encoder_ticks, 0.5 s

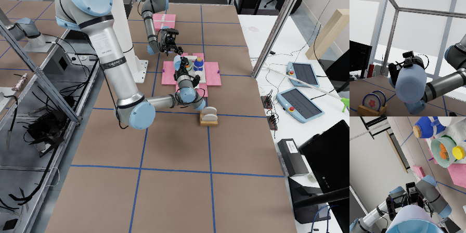R joints 46 -65 70 50 132 151, 389 -205 265, -18 98 -11, -43 -18 -89, 77. L joints -17 -132 -70 -203 -86 -25, 353 -107 243, 25 -97 0, -94 -24 26, 88. Camera 401 -1120 1004, -2 56 -83, 100 4 0
2567,1308,2849,2617,3545,3771,77,1853,547,1253,-258,1065,1765,88

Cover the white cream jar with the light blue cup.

2548,1374,2791,2711,3531,3858,37,1853,547,1253,-258,1065,1765,88
